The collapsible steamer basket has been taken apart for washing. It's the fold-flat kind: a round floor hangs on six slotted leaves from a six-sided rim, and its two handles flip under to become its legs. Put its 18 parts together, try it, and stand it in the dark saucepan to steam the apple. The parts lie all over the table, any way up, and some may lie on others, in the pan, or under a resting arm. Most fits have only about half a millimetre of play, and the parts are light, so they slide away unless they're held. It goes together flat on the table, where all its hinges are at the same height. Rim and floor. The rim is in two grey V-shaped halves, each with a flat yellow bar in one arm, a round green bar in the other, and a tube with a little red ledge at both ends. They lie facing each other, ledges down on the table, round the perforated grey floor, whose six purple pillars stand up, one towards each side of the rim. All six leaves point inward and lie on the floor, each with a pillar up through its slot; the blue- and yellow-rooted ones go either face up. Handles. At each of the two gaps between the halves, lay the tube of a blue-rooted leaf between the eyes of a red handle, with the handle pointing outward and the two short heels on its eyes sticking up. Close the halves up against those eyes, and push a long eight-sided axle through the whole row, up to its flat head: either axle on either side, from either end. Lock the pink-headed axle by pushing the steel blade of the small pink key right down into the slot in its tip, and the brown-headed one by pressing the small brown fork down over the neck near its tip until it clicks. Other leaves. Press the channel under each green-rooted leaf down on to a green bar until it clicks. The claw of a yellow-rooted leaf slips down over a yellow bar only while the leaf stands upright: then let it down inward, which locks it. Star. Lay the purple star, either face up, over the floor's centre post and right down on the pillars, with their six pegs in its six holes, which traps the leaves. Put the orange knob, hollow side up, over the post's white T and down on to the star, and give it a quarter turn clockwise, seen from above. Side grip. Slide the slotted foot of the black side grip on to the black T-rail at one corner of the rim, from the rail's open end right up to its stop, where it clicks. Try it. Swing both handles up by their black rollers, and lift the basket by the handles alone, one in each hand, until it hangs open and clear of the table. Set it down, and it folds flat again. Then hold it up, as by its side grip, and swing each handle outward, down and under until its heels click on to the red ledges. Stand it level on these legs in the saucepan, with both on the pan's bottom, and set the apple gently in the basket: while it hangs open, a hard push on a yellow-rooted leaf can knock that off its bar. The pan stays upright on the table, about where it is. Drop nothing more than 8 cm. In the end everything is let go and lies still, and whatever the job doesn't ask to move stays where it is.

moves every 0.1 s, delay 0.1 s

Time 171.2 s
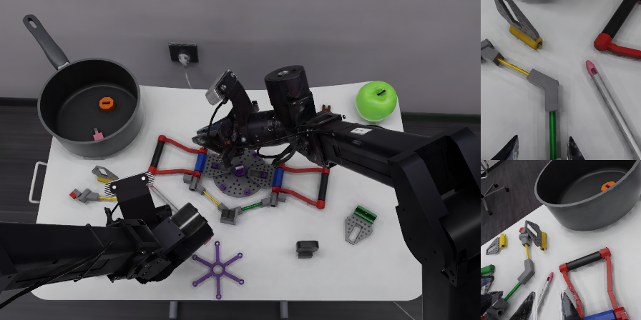C565 R483677344409539510528544586016 L457700314469574560592507539031

R506479499508493511500 L496496504505497501500
R506478497508492511500 L495497503504498503500
R505482499507494509500 L495497502503499503500
R504486497507495508500 L495497502503499503500
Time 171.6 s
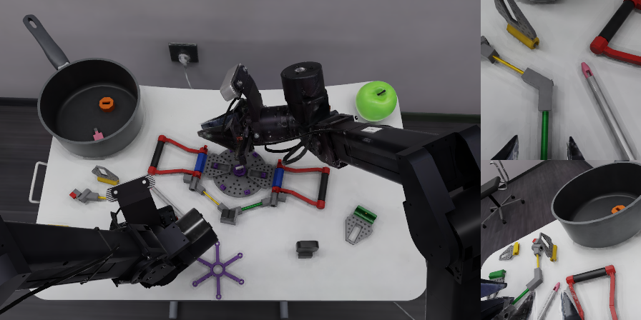C565 R485672344404529506518541590016 L457700315468573561591506541031

R504489496506495507500 L496497502503499502500
R505489496506495507500 L496497502503499502500
R506489497506495507500 L495497502502499503500
R506490497506494506500 L495497501502499503500
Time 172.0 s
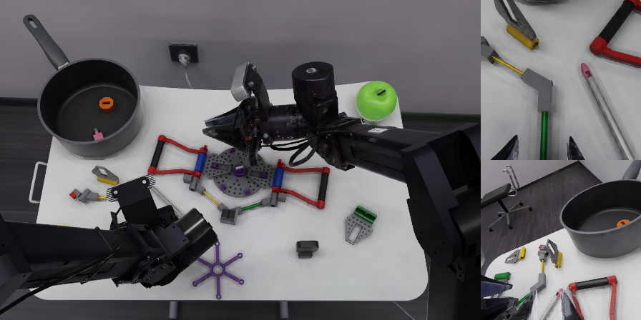C565 R487669343402521503511536593016 L457700315468573561591505541031

R506492497505495506500 L495497501502499503500
R503495497503496504500 L495498501503499502500
R500497497502497503500 L495497502503499502500
R499498497 L496497502503499502500
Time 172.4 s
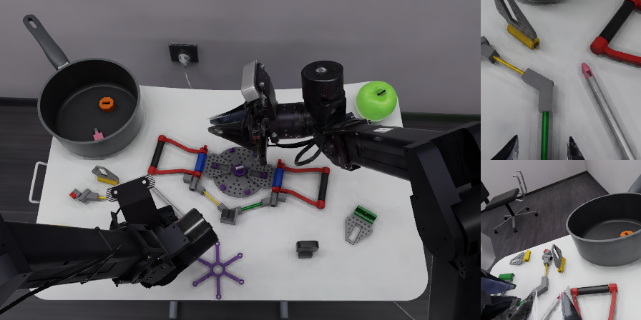C565 R489668343401517501507533594016 L457700315468573561591505541031

R499498498 L496497502502499503500
R499499498 L496497502502499503500
R499499498 L495497501502499503500
R500499498 L495498501502499503500
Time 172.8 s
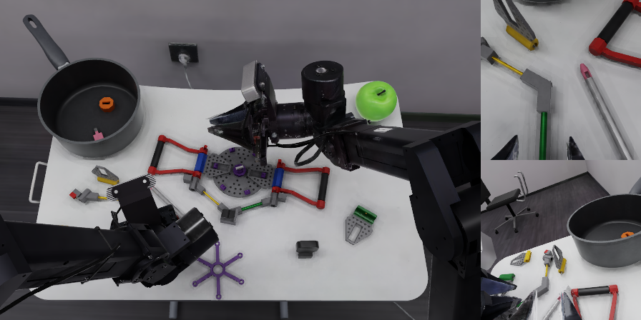C565 R489668343401517501506533594016 L457700315468573561591505541031

R500498498 L495498501502499503500
R499498498 L495498501503499502500
R500498498 L495498501503499502500
R500498498 L495498501502499503500
R500498498 L496497502502499503500
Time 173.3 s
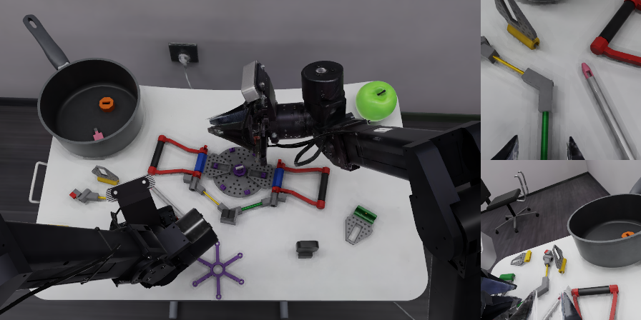C565 R489668343401517501506533594016 L457700315468573561591505541031

R499498498 L496497502502499503500
R499498498 L495498501502499503500
R500499499 L495498501502499503500
L495498501503499502500
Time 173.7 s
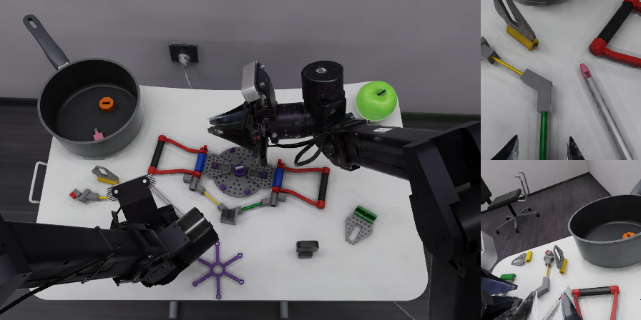C565 R488667343401516500506533594016 L457700315468573561591505541031

L494498501502499503500
L495498501502499503500
L495497501502499503500
L495498501503499502500
L495498501503499502500
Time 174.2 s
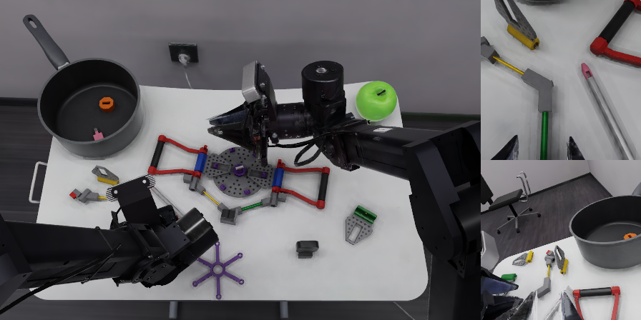C565 R488667342401516500505532594016 L457700315468573561591505541031

L495497502503499502500
L496497502502499503500
L496497502502499503500
L495497501502499503500
